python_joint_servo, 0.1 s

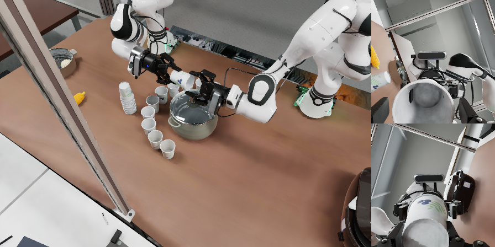R joints 63 10 -37 -126 116 107 -67, 487 -36 371, 8 100 0, 34 -3 -94, 55. L joints -14 13 -16 -123 -116 112 73, 495 20 372, 9 -99 6, -34 2 94, 87. Camera 1142 422 1090, -51 -33 -80, -53 85 -1
right.servo_j([1.093, 0.176, -0.647, -2.205, 2.019, 1.868, -1.165])
right.gripper.move(0.055)
left.servo_j([-0.248, 0.223, -0.281, -2.154, -2.019, 1.962, 1.281])
left.gripper.move(0.087)

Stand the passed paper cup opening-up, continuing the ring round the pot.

right.gripper.move(0.016)
left.servo_j([-0.249, 0.223, -0.280, -2.154, -2.019, 1.962, 1.281])
left.gripper.move(0.046)
